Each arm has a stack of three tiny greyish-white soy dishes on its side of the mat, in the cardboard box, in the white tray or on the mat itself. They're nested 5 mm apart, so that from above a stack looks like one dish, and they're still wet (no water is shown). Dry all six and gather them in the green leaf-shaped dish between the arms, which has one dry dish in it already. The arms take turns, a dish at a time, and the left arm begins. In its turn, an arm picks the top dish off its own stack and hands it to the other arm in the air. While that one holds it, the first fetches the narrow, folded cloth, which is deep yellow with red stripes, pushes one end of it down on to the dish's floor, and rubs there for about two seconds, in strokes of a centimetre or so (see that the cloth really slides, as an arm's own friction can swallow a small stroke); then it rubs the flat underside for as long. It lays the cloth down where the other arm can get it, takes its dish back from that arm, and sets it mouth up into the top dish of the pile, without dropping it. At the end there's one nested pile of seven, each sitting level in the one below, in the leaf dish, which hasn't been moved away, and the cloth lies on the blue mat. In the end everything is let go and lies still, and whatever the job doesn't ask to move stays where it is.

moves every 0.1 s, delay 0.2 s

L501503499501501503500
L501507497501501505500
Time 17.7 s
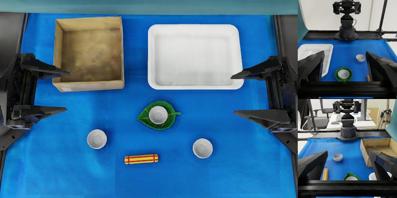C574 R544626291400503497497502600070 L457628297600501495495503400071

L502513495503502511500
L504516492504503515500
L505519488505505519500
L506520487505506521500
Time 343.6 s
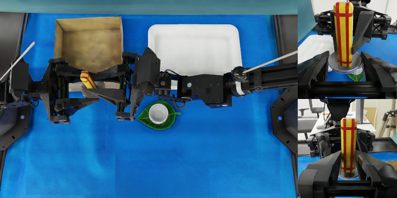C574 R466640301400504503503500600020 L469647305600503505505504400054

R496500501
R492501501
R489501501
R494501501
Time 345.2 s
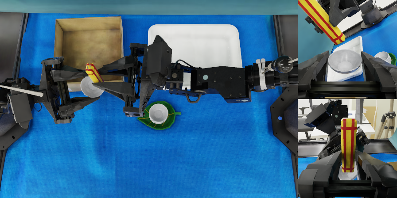C574 R472629301400507503503500600020 L469642305600502508505566425054

R500487501500500503490 L500507499560500507490
R500488500500500503490 L500507500560500507490
R500488500500500503490 L500507501560499507490
R499488501500500503490 L499507502561498507490
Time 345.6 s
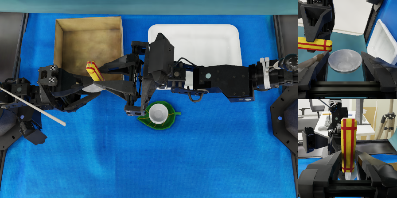C574 R472627301400507503503501600020 L469640302599501510499600496054

R498490501 L499507502560498507490
R494494500 L499508501560499507490
R491495500 L499508501560499507490
R487500499 L499507502558499507490
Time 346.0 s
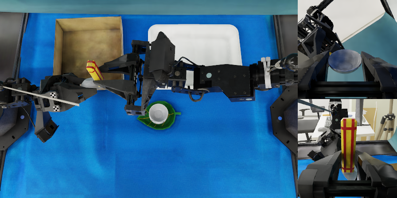C574 R472626301400506503503500600020 L469641299599498512493571570054

R484507500 L499508502556498507490
R488507500 L499508502535499506490
R490507498 L499507501514499504490
R491508499 L499506501502499503490
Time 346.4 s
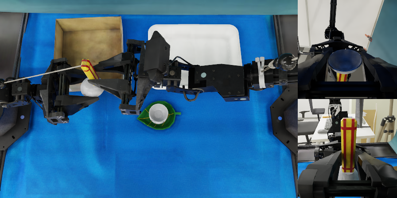C574 R469626301400505503503501600020 L470643297599495512489507599054

R491510499 L499506501
R492509499 L499506501
R494508498 L500506500
R495509498 L500505500
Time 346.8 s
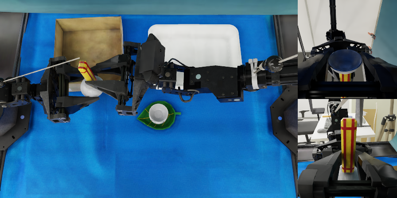C574 R468629302400505503503501600020 L470644297599496513487500599054

R496510498 L500504500
R497509498 L499503500
R497508498 L499502500
R498508498 L499502499
